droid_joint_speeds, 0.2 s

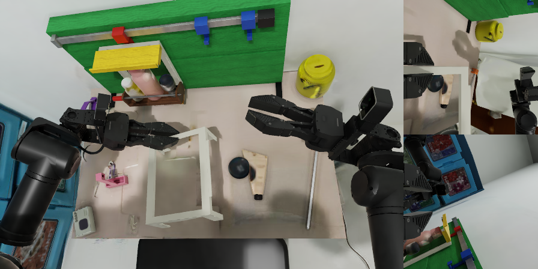R joints 10 -31 -6 -90 -51 11 82, 386 -192 286, 25 94 22, 91 -15 -39, 33. L joints -7 26 -18 -102 0 25 -70, 374 21 158, 3 -86 -51, -98 -11 14, 12. Camera 150 -205 829, 32 21 -93, 3 -98 -21

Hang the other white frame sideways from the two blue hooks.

[0.31, 0.03, -0.07, -0.89, -0.12, 0.32, -0.57, 0.74, -0.02, -0.17, 0.47, 0.29, 0.97, -0.12, -0.53, 1.00]
